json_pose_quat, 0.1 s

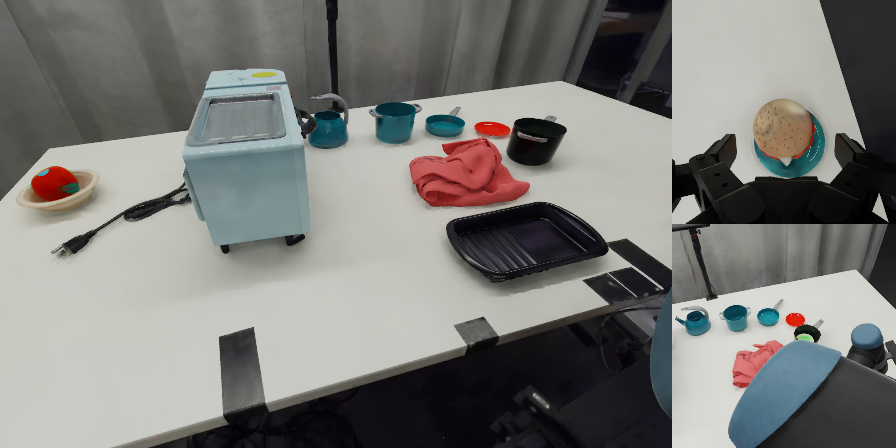R 331 -464 106, -16 -41 -90, -94 35 0, 85. Camera 147 380 416, 72 -29 -63, -40 -92 -4
{"arm": {"position": [0.331, -0.464, 0.106], "rotation": [0.188, 0.556, -0.800, 0.128], "gripper": 0.085}}

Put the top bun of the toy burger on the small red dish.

{"arm": {"position": [0.328, -0.480, 0.076], "rotation": [0.187, 0.557, -0.799, 0.130]}}
